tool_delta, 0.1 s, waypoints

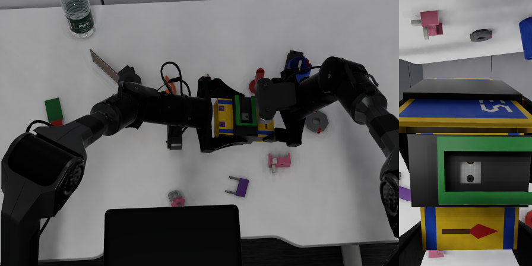R 132 1014 534, -46 88 10, -3 -13 99, 72. L 74 1016 536, 89 45 9, -3 -14 99, 85. Camera 1144, 0 89 45, 100 0 0

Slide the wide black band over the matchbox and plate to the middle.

R503499501501500499488 L497500502500499500488
